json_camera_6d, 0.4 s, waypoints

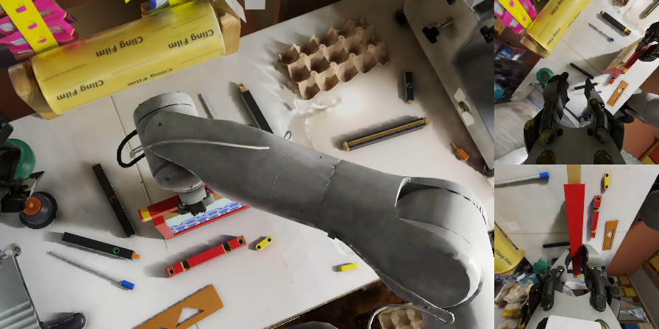R -88 50 883, 1 31 95, 37 88 -29, 19. L -320 12 780, 29 -32 90, 89 44 -13, 28. Camera 1063, 0 -30 -95
{"right": {"position": [-0.088, 0.050, 0.883], "rotation": [0.929, -0.353, 0.110, 0.370, 0.883, -0.291], "gripper": 0.019}, "left": {"position": [-0.320, 0.012, 0.780], "rotation": [0.352, -0.841, -0.410, 0.889, 0.438, -0.135], "gripper": 0.028}}

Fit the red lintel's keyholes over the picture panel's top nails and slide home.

{"right": {"position": [-0.088, 0.059, 0.911], "rotation": [0.929, -0.354, 0.110, 0.370, 0.882, -0.291], "gripper": 0.004}, "left": {"position": [-0.320, 0.012, 0.780], "rotation": [0.352, -0.842, -0.409, 0.889, 0.437, -0.135], "gripper": 0.028}}
